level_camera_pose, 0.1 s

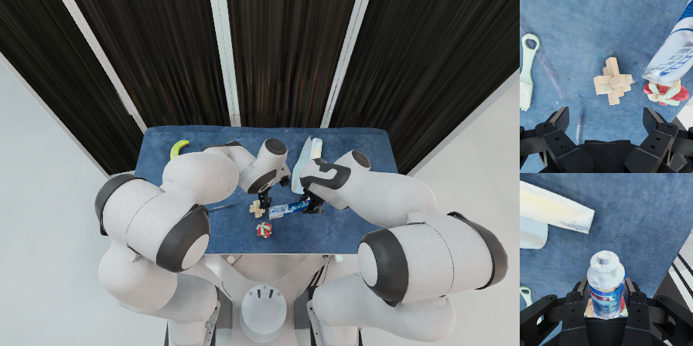R 168 1010 425, -39 92 -6, 14 -1 -99, 37. L -16 1010 460, -18 98 -5, 38 2 -92, 85. Camera 1139, 0 87 49, 100 0 0
R542752356461592494514499401037 L496752365482598495538502408085

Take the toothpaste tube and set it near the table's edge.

R551756351456589491519500402000 L501759365474596486546500411085
